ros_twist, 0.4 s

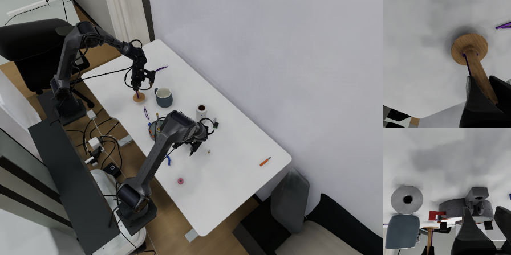R 326 -71 42, -22 63 -74, -94 -34 -1, 36. L 330 281 111, -18 17 -97, -65 -76 -1, 20. Camera -2 -611 1095, 34 43 -84, 78 -62 0

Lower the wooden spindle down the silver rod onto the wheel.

right_twist: {linear: {x: -0.101, y: -0.098, z: 0.115}, angular: {x: 0.54, y: -0.72, z: 0.90}}
right_gripper: {position: 0.037}
left_twist: {linear: {x: 0.051, y: -0.124, z: 0.172}, angular: {x: -0.04, y: -0.13, z: -0.91}}
left_gripper: {position: 0.000}
